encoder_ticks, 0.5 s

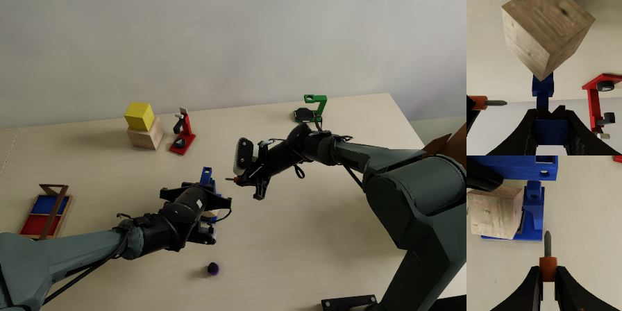R joints 15 113 -64 50 42 -100, 354 -89 102, 12 56 -82, 98 -21 0, 14. L joints -55 106 -55 77 28 73, 324 12 126, 69 -18 -70, 25 97 0, 21. Camera 4 -34 723, 57 -5 -82, -9 -100 0
2219,3336,1323,2622,2521,909,14,1425,3254,1423,2924,2365,2877,21

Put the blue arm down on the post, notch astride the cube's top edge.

2219,3336,1323,2622,2521,909,0,1413,3261,1436,2947,2360,2843,8
